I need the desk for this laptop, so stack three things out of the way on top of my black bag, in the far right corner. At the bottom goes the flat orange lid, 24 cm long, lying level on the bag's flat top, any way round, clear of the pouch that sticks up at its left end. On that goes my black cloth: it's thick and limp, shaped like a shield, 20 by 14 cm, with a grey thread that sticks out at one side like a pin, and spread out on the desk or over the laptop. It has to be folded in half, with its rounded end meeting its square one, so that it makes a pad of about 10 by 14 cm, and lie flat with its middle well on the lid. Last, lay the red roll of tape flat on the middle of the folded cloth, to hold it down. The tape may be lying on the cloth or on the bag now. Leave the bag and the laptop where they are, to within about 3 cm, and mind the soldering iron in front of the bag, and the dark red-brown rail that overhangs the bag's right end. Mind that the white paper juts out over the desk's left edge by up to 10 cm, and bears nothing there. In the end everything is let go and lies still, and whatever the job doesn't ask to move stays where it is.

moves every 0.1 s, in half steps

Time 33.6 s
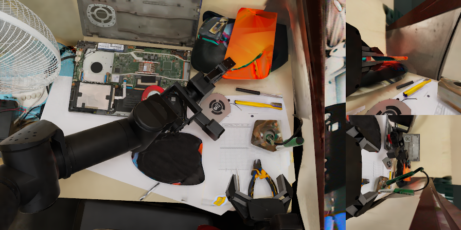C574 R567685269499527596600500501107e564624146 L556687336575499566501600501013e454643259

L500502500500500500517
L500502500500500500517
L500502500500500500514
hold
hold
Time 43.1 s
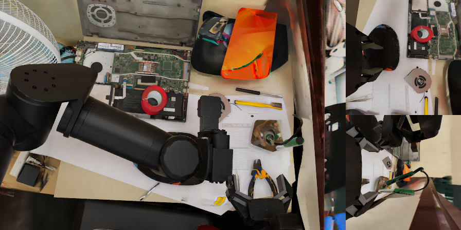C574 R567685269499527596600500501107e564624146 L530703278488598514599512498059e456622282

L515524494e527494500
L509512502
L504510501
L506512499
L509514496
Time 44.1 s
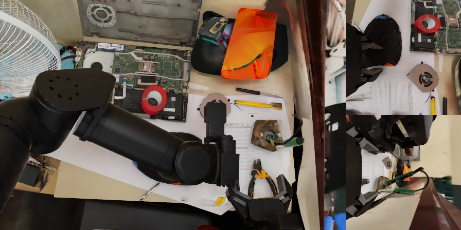C574 R567685269499527596600500501107e564624146 L534710276488598513599513498059e464622280

hold
hold
hold
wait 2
L500502500
L500506500
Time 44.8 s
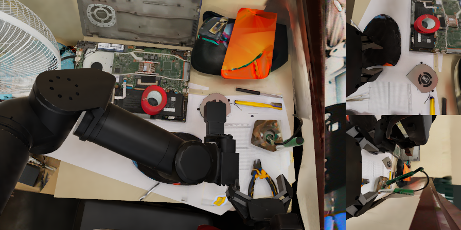C574 R567685269499527596600500501107e564624146 L534710277488598513599512499059e464622280

L500508500
L498508498
L497508497
L497508497
L500510498
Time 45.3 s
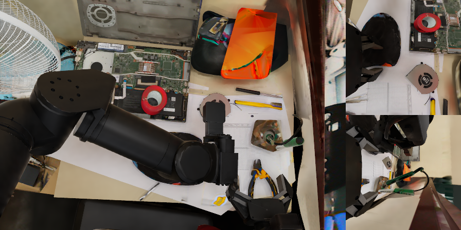C574 R567685269499527596600500501107e564624146 L534712277488598514599512499059e464622280

L500510498
L498510498
L500500500
hold
L498500500
hold
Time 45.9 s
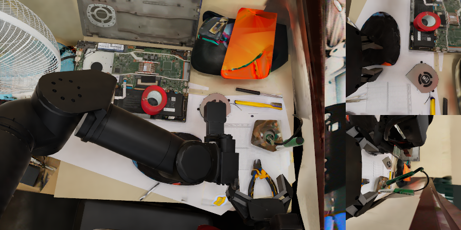C574 R567685269499527596600500501107e564624146 L535712277488598514599512498059e465623279

L498500498500500500460
L498502500500500500460
L496504501500500500460
L492508500500500502467
L487508499500500502474
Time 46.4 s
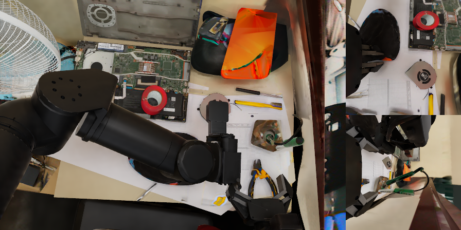C574 R567685269499527596600500501107e564624146 L537710277490598514599511498018e465622280

L487508499500500502479
L487510499498498502486
L487510499499498504491
L489508498498500502491
L491508498500500502491
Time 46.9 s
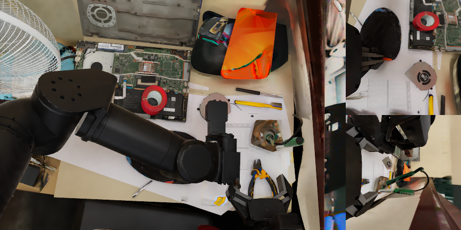C574 R567685269499527596600500501107e564624146 L536711278489598514599511498009e465622280

L491508498
L491506498
L493504497
L493504495
L500500500
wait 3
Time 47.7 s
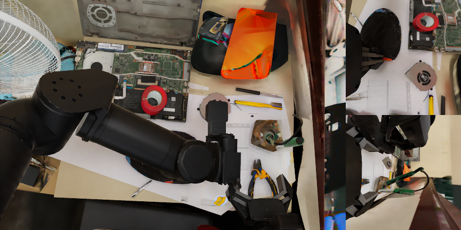C574 R567685269499527596600500501107e564624146 L536711278488598514599512498009e465622280

hold
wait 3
L490464500
L478426503
L481406506
L483404506502502498491
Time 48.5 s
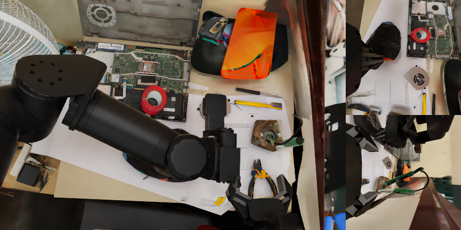C574 R567685269499527596600500501107e564624146 L531699278487598514599513498009e460618284

L483404508502510500491e483428541
L484404512502518502491e491410543
L486404522508526506491
L486408520507532511491
L493416522507536511491e507400523
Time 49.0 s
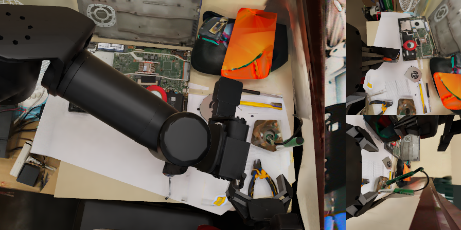C574 R567685269499527596600500501107e564624146 L526676280484597518596519481009e456599293

L496424528508536508491e513390520
L494430538514544509491
L495434540517550511491
L496440546517558511491
L500442553519564510491e505398493
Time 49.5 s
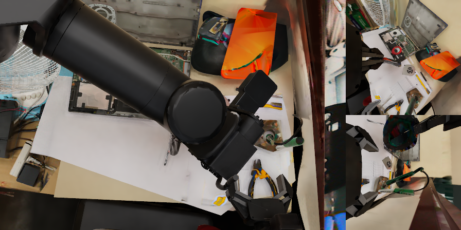C574 R567685269499527596600500501107e564624146 L525658289488593536573533440009e457575295

L499448558518562508491e506400488
L499452560521560510491
L500458555521560510491
L504460552518560508491
L506462552515560505491
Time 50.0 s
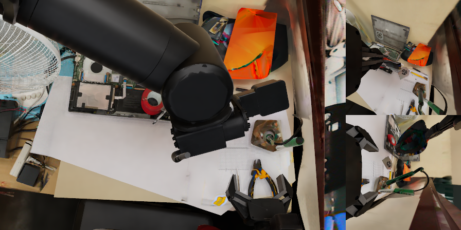C574 R567685269499527596600500501107e564624146 L526648303508585552527548417009e455558293

L512464551513560503491e458502505
L516472544513560501491e453520509
L523480538508560500491
L526484535506560499491
L529486536505560497491
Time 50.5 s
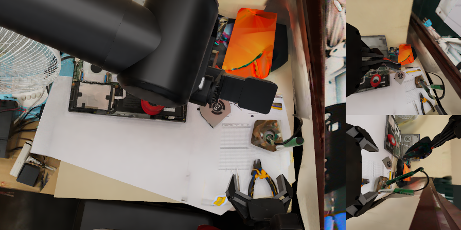C574 R567685269499527596600500501107e564624146 L532642315536580548480557420009e444559293

L534492540505566497491
L533496548508572498491
L527504547508558500491
L521512547508540500491
L531518538505522497491
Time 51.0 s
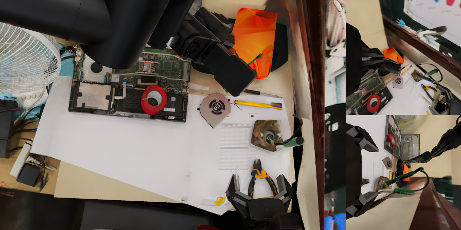C574 R567685269499527596600500501107e564624146 L541640325557577530447562442009e436558292

L536528533503508495491
L544534529506502492491
L548536532508500490491
L550540530508502488491
L548540532509502486491
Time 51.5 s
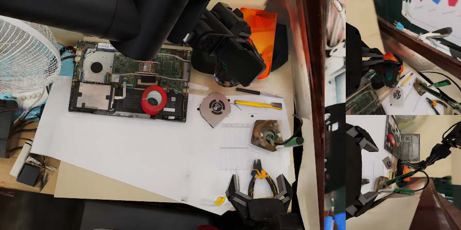C574 R567685269499527596600500501107e564624146 L553648336565568534452571449009e446569295

L546542532511500485491
L548542532511500485491e531576503
L550542530511500483491e531580499
L552538529510500481491
L554536529511502483491
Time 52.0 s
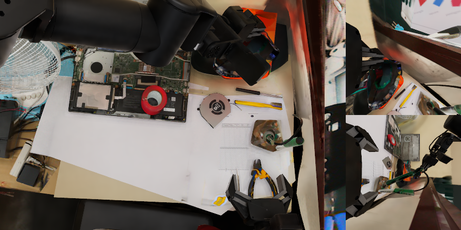C574 R567685269499527596600500501107e564624146 L566657346575553541464583458009e455586295

L553534533512500483491
L553532533512500481491
L553532533512500481491e556596465
L529522520506500490491e529568475
L507516503
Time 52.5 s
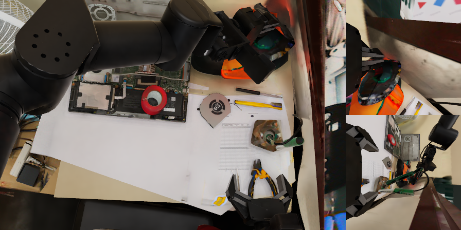C574 R567685269499527596600500501107e564624146 L576663353580539545475591466009e466602290

hold
L505498495
L505500493
L503500495
L503500495
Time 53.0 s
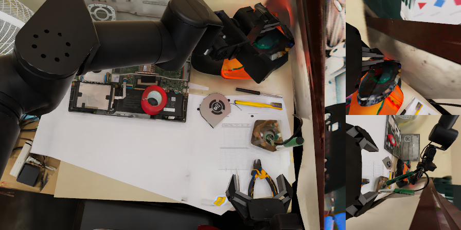C574 R567685269499527596600500501107e564624146 L576663353581538545476591466009e465603290

hold
hold
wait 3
L489508488500498502491
L476518477499498504491
L469524472495500507491
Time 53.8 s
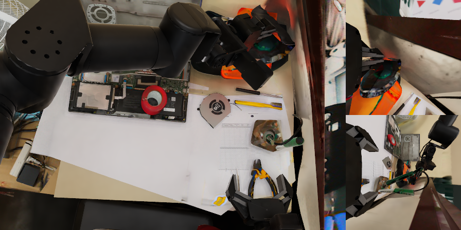C574 R567685269499527596600500501107e564624146 L575665350580540545475590465009e463602290

L466526477494498510491
L466528479491498512491
L469530480489500515491e472508502
L474528485489498515491e480510501
L481526488488496511491
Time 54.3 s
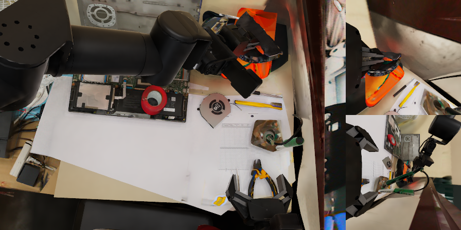C574 R567685269499527596600500501107e564624146 L567673345574553542465583458009e456603292

L487520487490500510491
L488514494494500508491
L490512500495498507491
L490514500495498507491
L491510498495500507491e495512497
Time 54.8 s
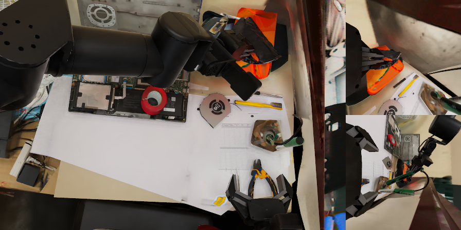C574 R567685269499527596600500501107e564624146 L565677342569562538458577452009e456602292

L492510500495500507491e495514497
L492510500495498503491
L492512500495498505491
L494510501497498505491
L497504503
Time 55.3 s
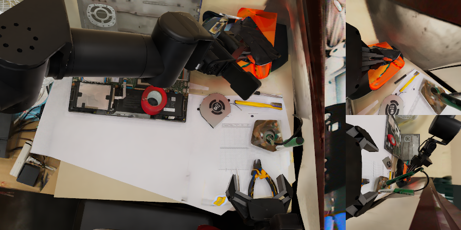C574 R567685269499527596600500501107e564624146 L563679341566566536455573449009e456604291

hold
L497502503
hold
hold
hold
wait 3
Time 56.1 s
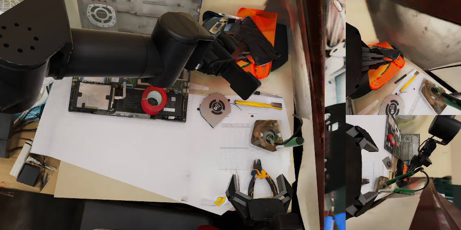C574 R567685269499527596600500501107e564624146 L563680341566566536455573449009e456604291

hold
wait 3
L493494495500500500514
L485490489500500500510
L475486479500502500514
L469484470500502500507
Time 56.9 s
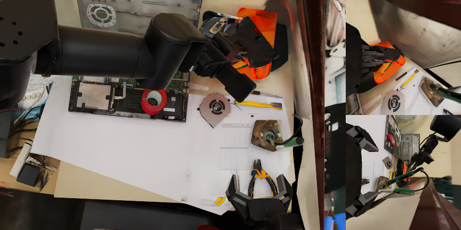C574 R567685269499527596600500501107e564624146 L559678339565566536455573449021e450603292

L453482464497498497507
L445482455494494493500
L435494459480478482518
L434502464467466471516
L426516465457456463529
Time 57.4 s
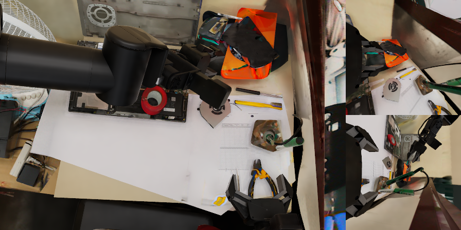C574 R567685269499527596600500501107e564624146 L542676330568562538478567429043e430605289

L425518466454450459521
L421520467454450459531
L423518466453450457522
L427528469455454463526
L434534470458460469516
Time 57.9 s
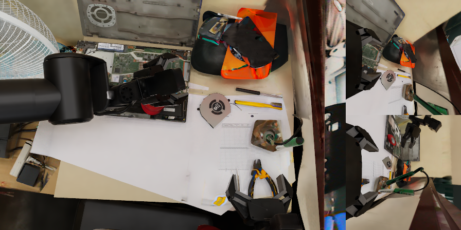C574 R567685269499527596600500501107e564624146 L524682324570555545530534411082e410616275

L443544476466466475513
L450554479469472482506
L457564481470478486500
L458566485473480490500
L473542492485488495500
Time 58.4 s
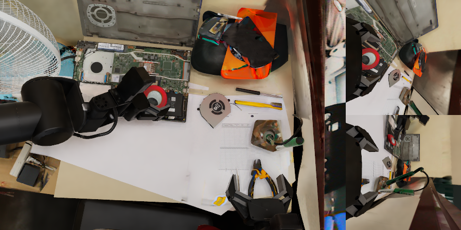C574 R567685269499527596600500501107e564624146 L511695319568557546555502416094e404622264

L493514495
L502496502
L502496500e502494508
L502498500
L502498502
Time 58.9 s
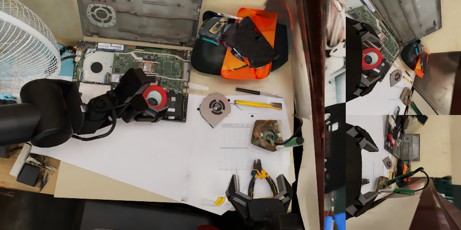C574 R567685269499527596600500501107e564624146 L510697318568558546556500417094e404622264

hold
hold
hold
hold
hold
hold
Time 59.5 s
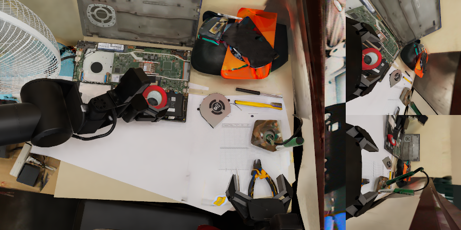C574 R567685269499527596600500501107e564624146 L510697318568558546556500417094e404622265

L500514500
L500526500
L497530497
L497526497500502500500
L500520498
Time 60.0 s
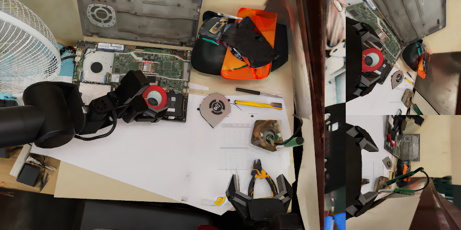C574 R567685269499527596600500501107e564624146 L510702319568557546556500417094e406624264

L499518496
L501516496
L499516496
L499516496
L499514496
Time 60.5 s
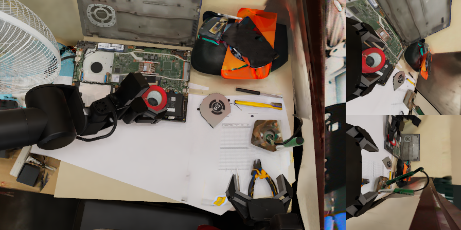C574 R567685269499527596600500501107e564624146 L510705319568557546556500417094e407626264

L501508496500500500465
L501504496500500500465
L499502496500500500474
L499502496500500500486
L499502496500500500486
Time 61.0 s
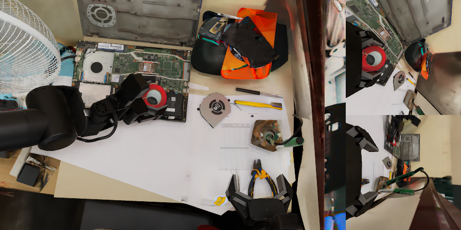C574 R567685269499527596600500501107e564624146 L510705319568557546556500417075e407626264

L500502498500500500486
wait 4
L504462499
L509422502
L525398519
L537402526
L559414532
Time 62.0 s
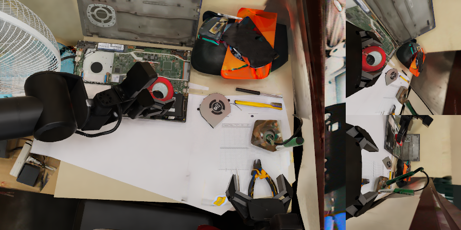C574 R567685269499527596600500501107e564624146 L515690320567558545556500417075e406620268

L577422540
L581434539
L570448537
L561458535e550488540
L541468526e533486529
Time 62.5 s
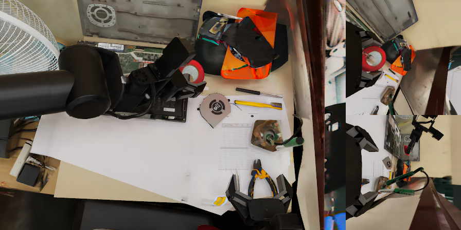C574 R567685269499527596600500501107e564624146 L531678326568557545556499417075e417619276

L541470526
L552470529
L567458532
L539468526
L539476528
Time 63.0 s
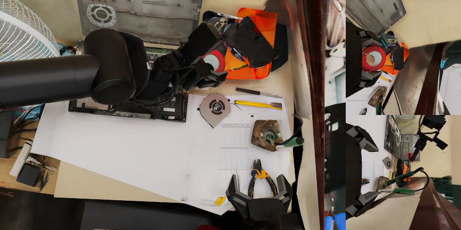C574 R567685269499527596600500501107e564624146 L543673332568557546556500417075e428618282

L551480536
L559472534
L556482539
L559492542
L551492536
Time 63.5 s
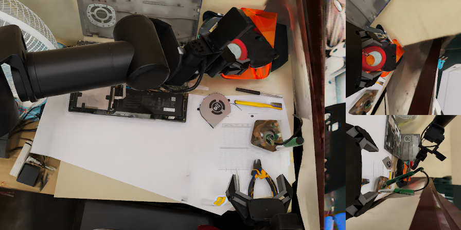C574 R567685269499527596600500501107e564624146 L556671338568558545555500417075e442617285

L548498540
L551504546
L546502539
L536506531
L529508528
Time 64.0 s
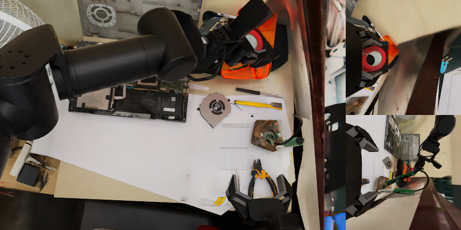C574 R567685269499527596600500501107e564624146 L569674347568557545556500417075e458616285

L526506523e543486498
L519502518
L509504512
L504508507
L501510506
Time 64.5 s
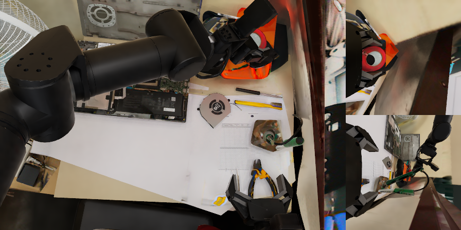C574 R567685269499527596600500501107e564624146 L571677349568557546556500417075e464615284

L503510503
L503504503
L502504502
L500510502
L500508502
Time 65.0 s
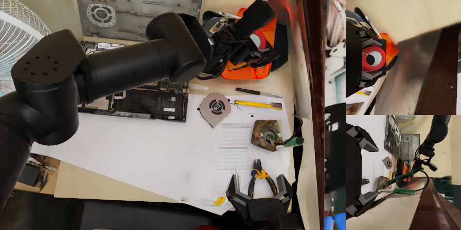C574 R567685269499527596600500501107e564624146 L572679350569556546556500417075e466616283

L498506500
L498504500
L498504498
L498504500
L498504500
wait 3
L498500500498502500514
hold
